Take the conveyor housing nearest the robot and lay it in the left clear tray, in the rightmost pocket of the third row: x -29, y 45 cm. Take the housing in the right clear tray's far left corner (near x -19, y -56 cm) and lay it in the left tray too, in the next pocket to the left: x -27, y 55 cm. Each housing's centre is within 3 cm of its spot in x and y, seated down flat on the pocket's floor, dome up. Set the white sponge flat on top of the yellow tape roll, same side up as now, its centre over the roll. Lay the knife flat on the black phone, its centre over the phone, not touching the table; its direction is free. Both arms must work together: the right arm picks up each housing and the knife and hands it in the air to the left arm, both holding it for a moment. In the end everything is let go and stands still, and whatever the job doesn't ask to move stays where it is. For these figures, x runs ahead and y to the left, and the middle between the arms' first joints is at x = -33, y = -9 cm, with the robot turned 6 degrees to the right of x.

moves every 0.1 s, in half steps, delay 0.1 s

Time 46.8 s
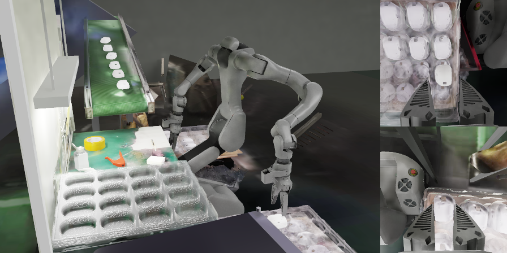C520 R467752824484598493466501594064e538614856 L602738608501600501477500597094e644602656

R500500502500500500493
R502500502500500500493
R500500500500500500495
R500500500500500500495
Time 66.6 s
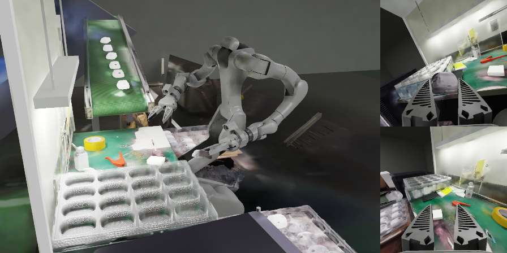C520 R453653691462538415409501541075e519637837 L513669619417511445452537579084e645612699

L504498496
L502496496
L502496496
L502496496
L502496496
L502496496
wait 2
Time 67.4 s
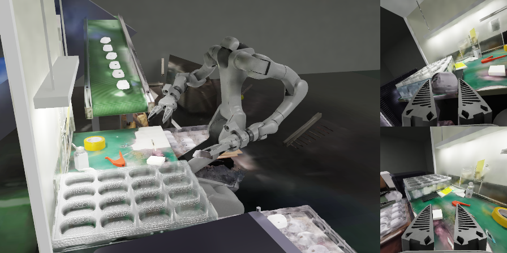C520 R453653691462538415409501541075e519637837 L513669619418511444451537579084e645612699

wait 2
L506504490502496500500e498502500
L524512464506486504500e496508500
L551528432512474508500e492518496
L579550405518462512500e488528494
L607570387522450514500e482536492
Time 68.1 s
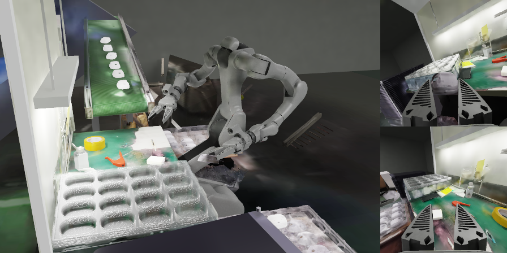C520 R453653691462538415409501541075e519637837 L521672608426511434439529573084e644614699

L633590381526442514500e480540490
L657612387528436514500e476542488
L675632407530434512500e474544488
L685642433532432510500e474542488
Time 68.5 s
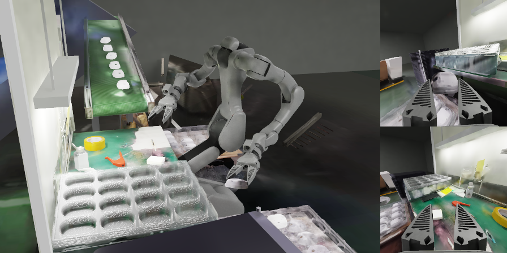C520 R453653691462538415409501541075e519637837 L552692585459520411410510543084e640621697

L684646463532434508500e474540488
L670644493532438504500e474538488
L652634517528444502500e474534488
L620612531524454502500e478528490
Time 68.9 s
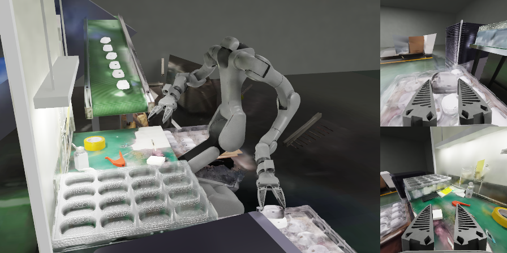C520 R453653691462538415409501541075e519637837 L595725580507542409400500493084e635628695

L588582531518466502500e484520492
L548546518510482500500e490512496
L516520506504494500500e496506498
L500506500
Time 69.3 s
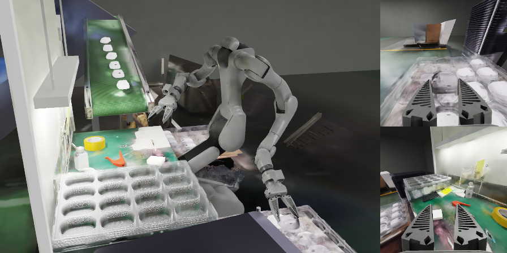C520 R453653691462538415409501541075e519637837 L608736584521550416403500476084e632632694

hold
hold
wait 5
R500500500500500500513 L500504500
R500500500500500500513 L500506500
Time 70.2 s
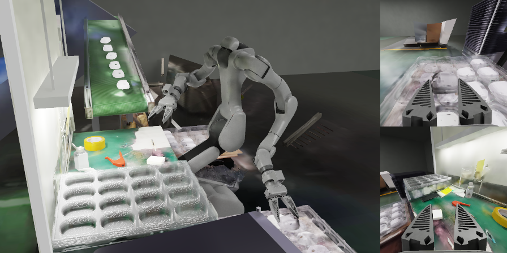C520 R453653691462538415409501541078e519637837 L608736584521550416403500476084e632632694

R500500500500500500508 L498512500
L498518498
L498520496
L498520496
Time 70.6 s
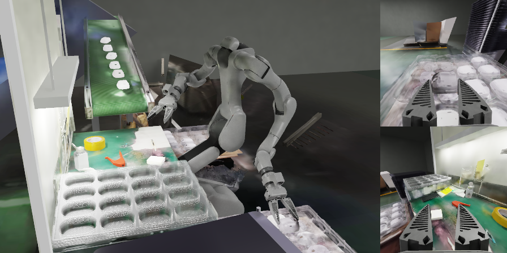C520 R453653691462538415409501541087e519637837 L608740584521550416403501477084e631634693

L498520496
L498520496e492512482
L498520496e492510480
L496520496
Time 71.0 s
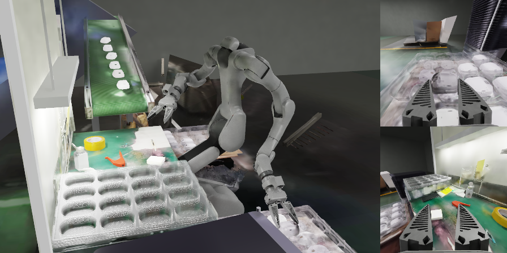C520 R453653691462538415409501541087e519637837 L608744584521550416403500476084e628636691

L494520498
L494520500
L496514500
L496510498
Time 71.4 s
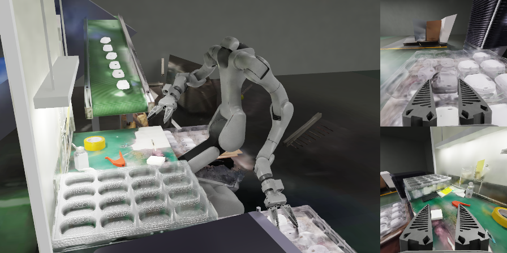C520 R453653691462538415409501541087e519637837 L608748584521550416403501476084e626639689

L496504498
hold
L500496498
L500496498
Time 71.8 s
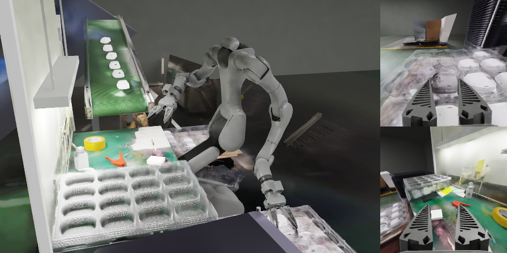C520 R453653691462538415409501541087e519637837 L608749584520550416403500477084e625639689

hold
hold
L500498498500500502514
L500498500500500502507
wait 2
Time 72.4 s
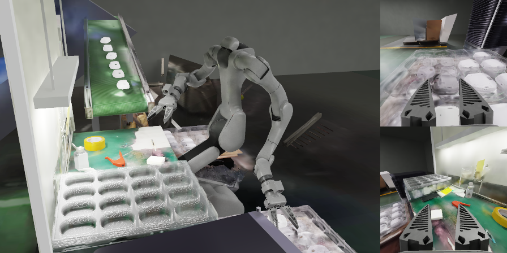C520 R453653691462538415409501541087e519637837 L608749584520550416403500476091e625639689

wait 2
L498494500
L498488500
L500484500
L502482502
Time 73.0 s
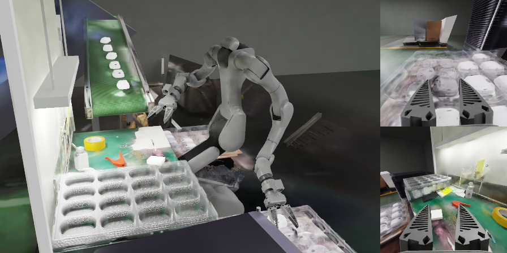C520 R453653691462538415409501541087e519637837 L607747583520550416403499476091e626638689

L502482504
L500490506
L500492504
L500490504e510490494
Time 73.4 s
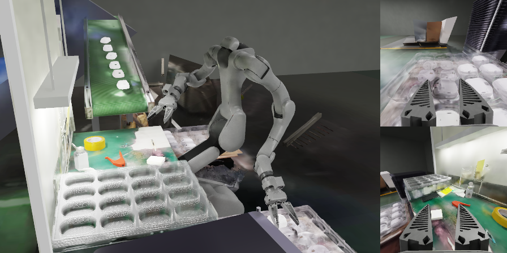C520 R453653691462538415409501541087e519637837 L608743583520550416403499476091e629636690

L500490504
L502490502
L502490502
L502496504
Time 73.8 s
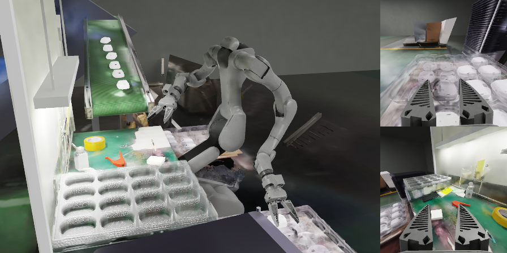C520 R453653691462538415409501541087e519637837 L608741583520549415403499476091e630634689

L500498506502500498505
L500498506502500498505
L500496504
L500494504
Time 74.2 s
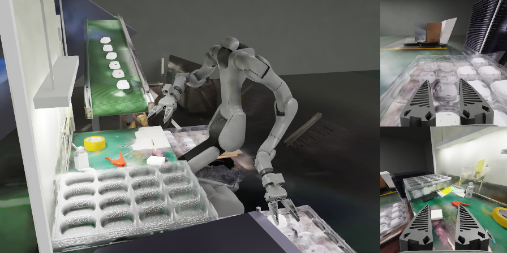C520 R453653691462538415409501541087e519637837 L608739583520550416403499476095e631633690

L500496504
L500498504
L500498502
L500498502
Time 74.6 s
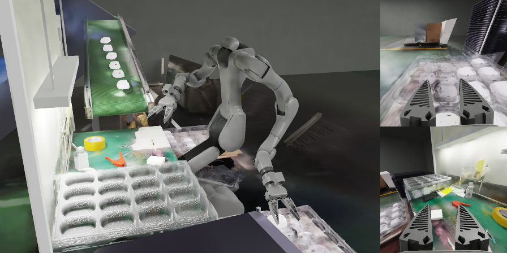C520 R453653691462538415409501541087e519637837 L608738583520550416403499476095e632633690

L500498504e500498512
L500498504e500498512
L500500504
L500498502
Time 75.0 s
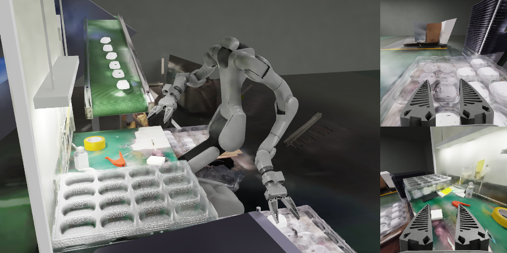C520 R453653691462538415409501541087e519637837 L607737583520550416403499476095e632632691

L502498502
L504496502
L504496502
L504498502
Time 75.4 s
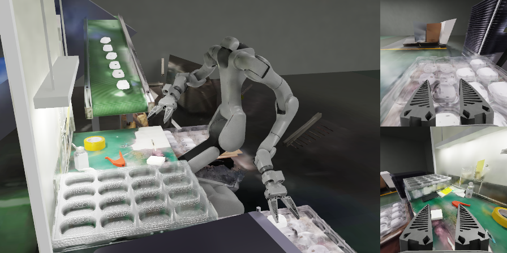C520 R453653691462538415409501541087e519637837 L607736583520550416403499477095e633632691

L504498502
hold
L502502502
L502502502
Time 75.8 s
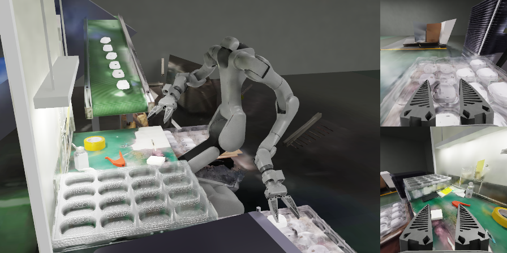C520 R453653691462538415409501541087e519637837 L607735583520550416403499477095e633631692

L502502502
L502502502
L502502502
L502502502
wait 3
R492510496e496508492
R474536486504502498500e492526468
R460570464508500494500e481548434
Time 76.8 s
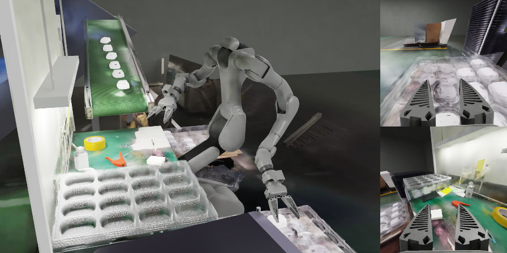C520 R452657690462539416409501542087e518640833 L607736584520550416403500477095e633631692

R460590436512496492500e469560402
R475598408514492490500e457560378
R499590386516486492500e449548368
R519572384518480496500e449530372
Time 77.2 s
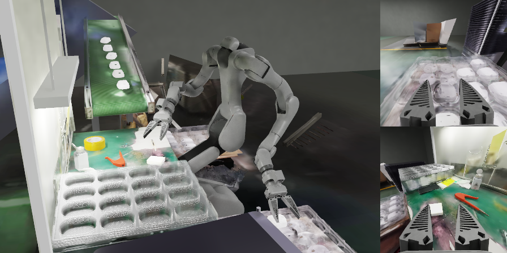C520 R449677677469549419407503537087e514649818 L607736584520550416403500477095e633631692

R525550400516480500500e455514394
R518524434510488502500e469504430
R504506470504494502500e484500468
R498500492
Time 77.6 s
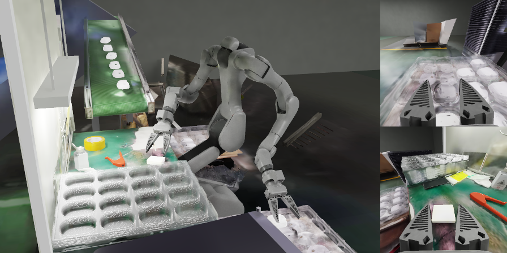C520 R453686660478557421404501527087e507652800 L607736584520550416403500477095e633631692

hold
hold
hold
R498504498502500500519
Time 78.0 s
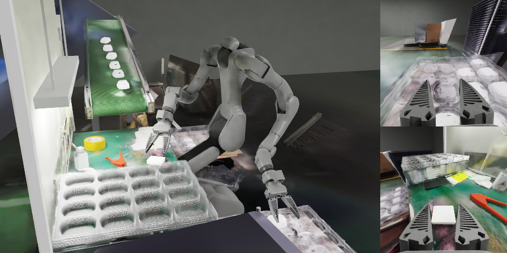C520 R453686660479557421404501527087e507652799 L607736584520550416403500477095e633631692

R498508496502500500519
R500514490500500500511
R500520486
R500520484
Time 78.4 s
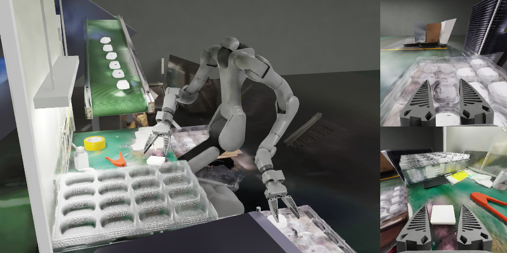C520 R453689659478558421404501527104e507652798 L607736584520550416403500477095e633631692

R498520484500502500500
R498520484
R498520482
R496518484
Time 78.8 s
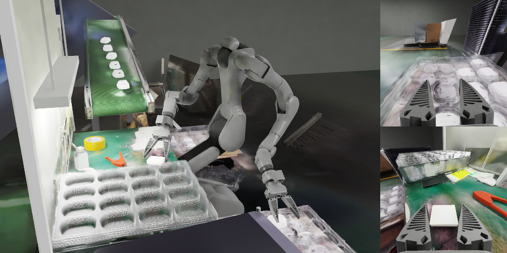C520 R452693656478558422404501528104e507653796 L607736584520550416403500477095e633631692

R496518484
R500510488
R502506492
R500504492
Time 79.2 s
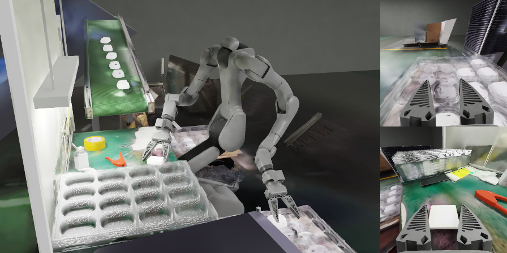C520 R452696654478558422404501528104e508653794 L607736584520550416403500477095e633631692

R500504494
R502500496
hold
hold
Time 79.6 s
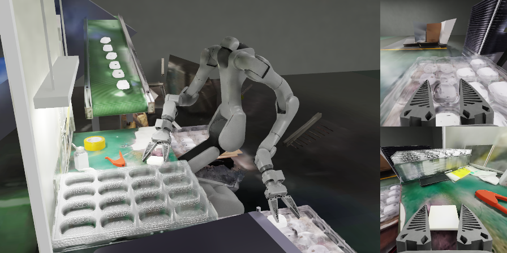C520 R452697654478558422404501528104e508653794 L607736584520550416403500477095e633631692

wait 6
R500500500500500500495
R500500500500500500495
R500500500500500500494
R500500500500500500494
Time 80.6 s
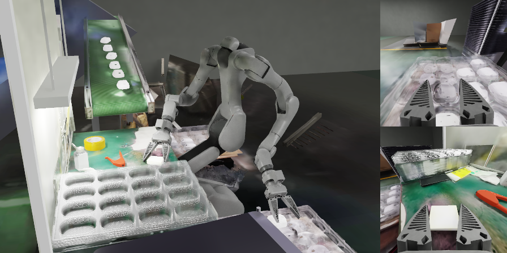C520 R452697653478558422404501528099e508653794 L607736584520550416403500477095e633631692

R500500500500500500494
R500500500500500500494
R500500500500500500494
R500500500500500500494
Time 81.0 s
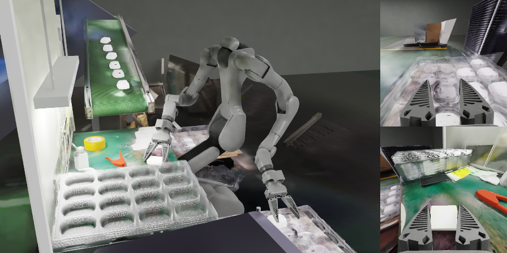C520 R452697653478558422404501528089e508653794 L607736584520550416403500477095e633631692

R500500500500500500494
R500500500500502500494
R500500500500502500494
R500500500500500500494
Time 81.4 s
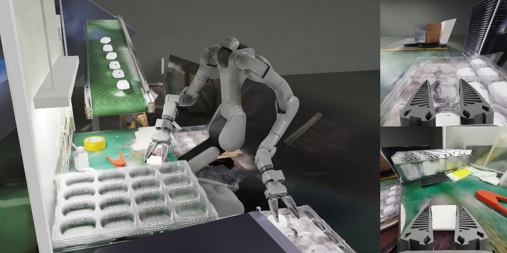C520 R452696653477558421404501528080e508653794 L607736584520550416403500477095e633631692

R500502502500500500494
R500502502500500500494
R500502502500500500495
R500504504500500500495
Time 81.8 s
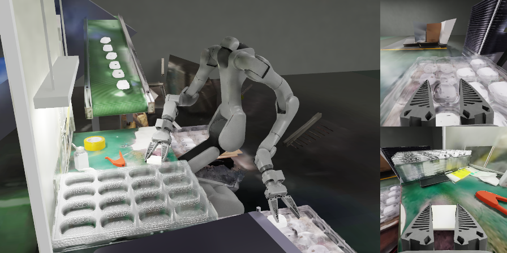C520 R452696653477557421404501528077e508653794 L607736584520550416403500477095e633631692

R502498502500500500507
R502494502
R502484504
R500476504
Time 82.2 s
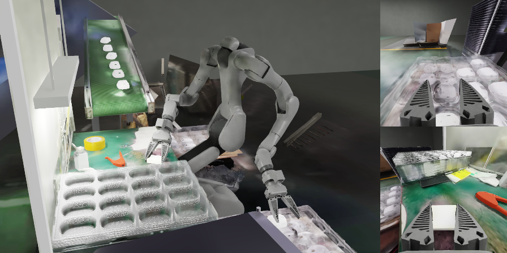C520 R453695653478557421404500528077e508653794 L607736584520550416403500477095e633631692

R496478502
R494476502
R494472502
R494476502
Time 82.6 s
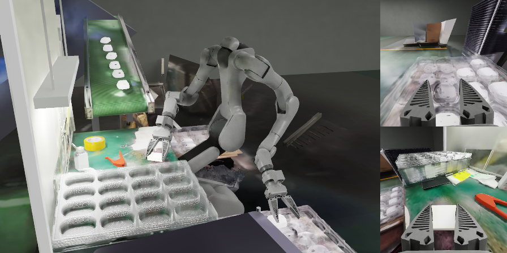C520 R453691653478557421404500528077e507653793 L607736584520550416403500477095e633631692

R494482502
R494484502
R494490502
R494496502
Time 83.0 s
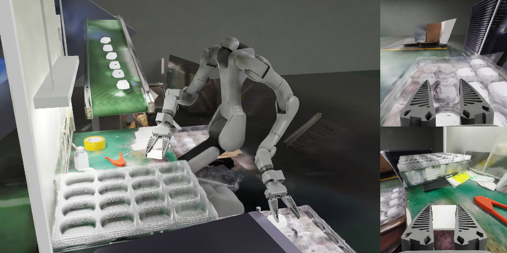C520 R453688653478557421404500528077e506653792 L607736584520550416403500477095e633631692

R494498504
R494498504
R494498504
R494498504
R494498504
R496500502
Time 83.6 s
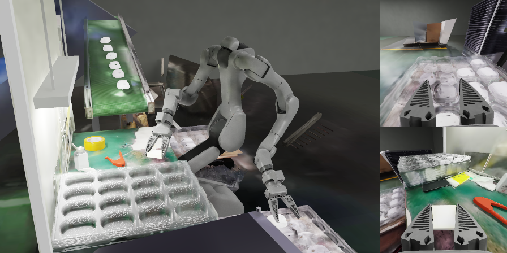C520 R452687653477557421404500528077e506653792 L607736584520550416403500477095e633631692

hold
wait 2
R486494500e498500494
R452478502498506504500e496500486
R406458503496512510500e496498474
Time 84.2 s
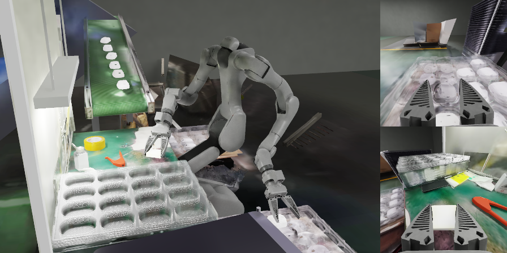C520 R448685654475557421405500530077e506653790 L607736584520550416403500477095e633631692

R368442511494518514500e494498464
R342430525492524514500e492496454
R324428547494528512500e492494448
R319436571494530510500e492492442
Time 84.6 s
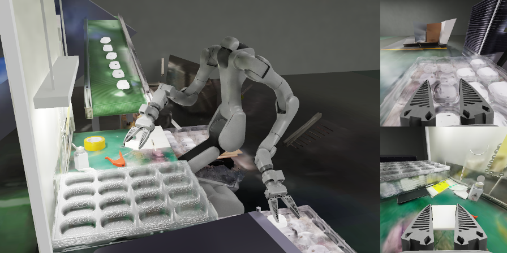C520 R414672661456550425412491546077e504652783 L607736584520550416403500477095e633631692

R325450593496532504500e494490442
R343474611498534498500e494486442
R367496619498534494500e496486444
R393520623498530490500e498486450
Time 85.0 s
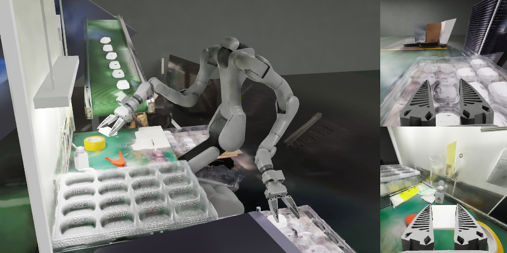C520 R379664685438548438426491567077e502649772 L607736584520550416403500477095e633631692

R423540617498526484500e498486454
R449550602498524482500e498486460
R471552580498520484500e500488468
R488546558500512486500e500492476
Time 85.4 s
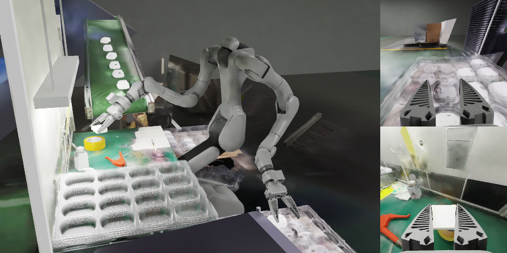C520 R366673709433555450440498580077e502647764 L607736584520550416403500477095e633631692

R498532532500506490500e500494484
R500512508e500498492
hold
hold
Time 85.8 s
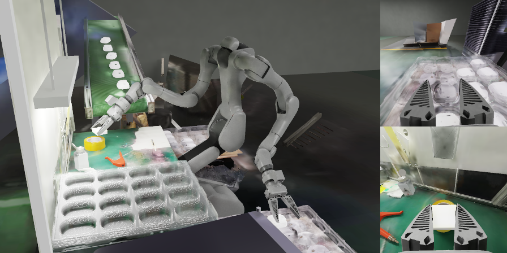C520 R365677713434557452442501581077e502646762 L607736584520550416403500477095e633631692

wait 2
R500504498
R496504496
R490508492
R484508490
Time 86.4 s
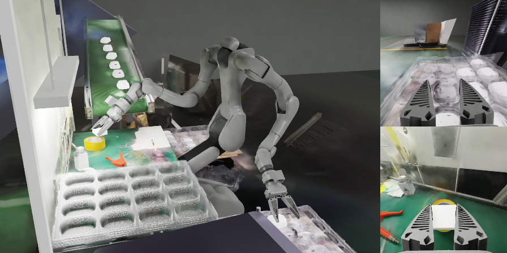C520 R365678712434558452442501581077e501645762 L607736584520550416403500477095e633631692

R482510488
R482510486
R482510486
R482510486
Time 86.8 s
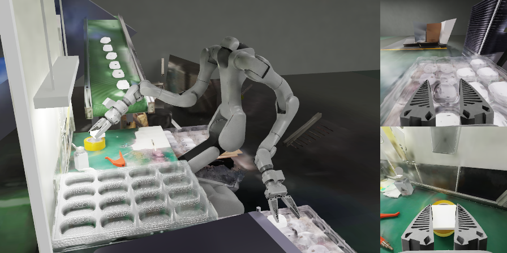C520 R362682710434558452442501581077e499644760 L607736584520550416403500477095e633631692

R482508486
R484508486
R488504490
R490502492
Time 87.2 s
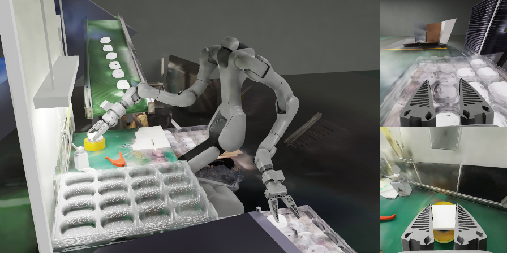C520 R359684708434558452442501581077e498642759 L607736584520550416403500477095e633631692

R494500496
R496496498
R498496498
R498496498
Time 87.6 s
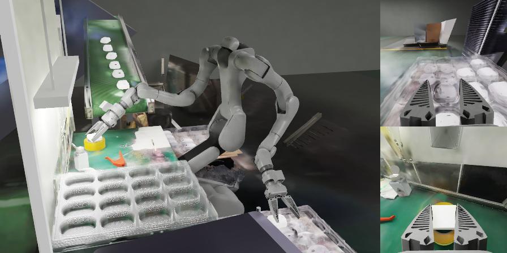C520 R358684708434558452442501581077e497642758 L607736584520550416403500477095e633631692

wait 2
R498498500500498502528
R498498500500498502528
R500502500500500500517
hold
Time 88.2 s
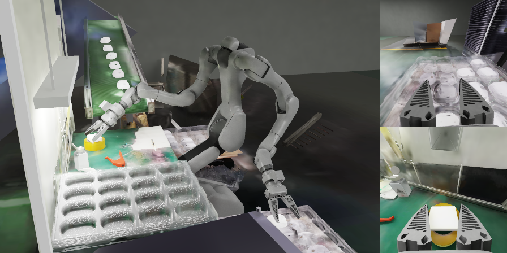C520 R358684708434557452441500581101e497642758 L607736584520550416403500477095e633631692

hold
hold
hold
R502496502
R504492502
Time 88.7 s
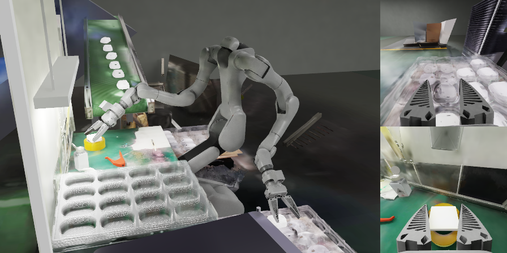C520 R358684707434557452441500581102e497642758 L607736584520550416403500477095e633631692

R508484504
R510478506
R508486504e500506514
R510486502e500506514
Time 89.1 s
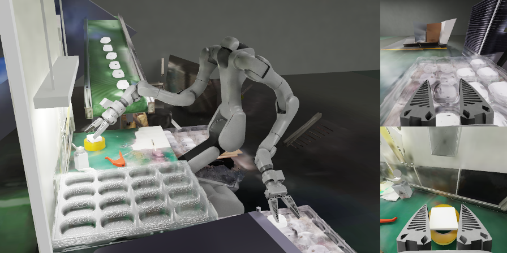C520 R359680708434557452442501581102e497642759 L607736584520550416403500477095e633631692

R510482508
R510484504
R512482502
R512478502
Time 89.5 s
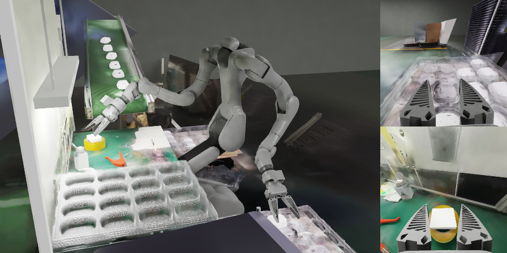C520 R360675709434557452442501581102e497643761 L607736584520550416403500477095e633631692

R508486502
R506492502
R506492500
R506494498
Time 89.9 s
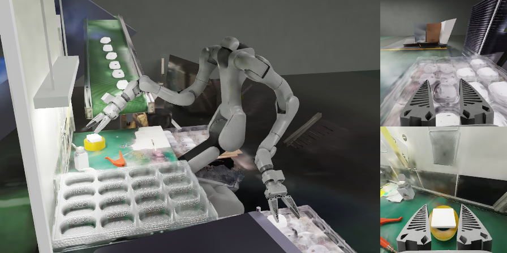C520 R361673710434557452442501581102e497643761 L607736584520550416403500477095e633631692

R504498498
hold
hold
R502502498
R504502498
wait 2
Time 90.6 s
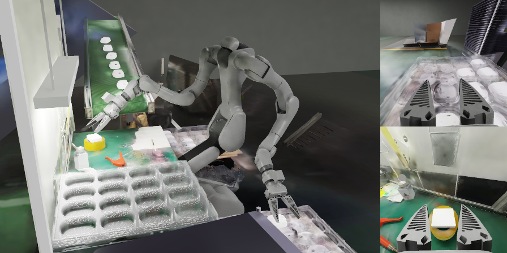C520 R361672710434557452442501581102e497643761 L607736584520550416403500477095e633631692

R502502498
R502502498
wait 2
R500492494500496502500e498500504
R498466482502490508500e490500516
R496430466504482516500e478500530
R500398448506472524500e466496546
